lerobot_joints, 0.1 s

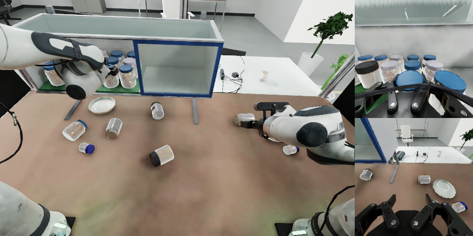R joints 20 -31 7 -164 -86 163 104, 405 -329 260, 75 -1 -66, 3 -100 4, 88. L joints -20 4 9 -123 154 154 -159, 702 418 354, 97 2 -23, 2 -100 0, 70. Camera -144 34 822, 71 -1 -71, 2 -100 3
{"right_j1.pos": 20.0, "right_j2.pos": -30.8, "right_j3.pos": 7.5, "right_j4.pos": -164.5, "right_j5.pos": -86.3, "right_j6.pos": 163.1, "right_j7.pos": 104.0, "right_grip.pos": 100, "left_j1.pos": -20.3, "left_j2.pos": 3.8, "left_j3.pos": 9.3, "left_j4.pos": -123.3, "left_j5.pos": 153.8, "left_j6.pos": 153.9, "left_j7.pos": -159.3, "left_grip.pos": 80}

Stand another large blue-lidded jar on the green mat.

{"right_j1.pos": 20.0, "right_j2.pos": -30.8, "right_j3.pos": 7.5, "right_j4.pos": -164.5, "right_j5.pos": -86.3, "right_j6.pos": 163.1, "right_j7.pos": 104.0, "right_grip.pos": 100, "left_j1.pos": -20.2, "left_j2.pos": 3.8, "left_j3.pos": 9.4, "left_j4.pos": -123.0, "left_j5.pos": 153.7, "left_j6.pos": 154.5, "left_j7.pos": -159.2, "left_grip.pos": 69}
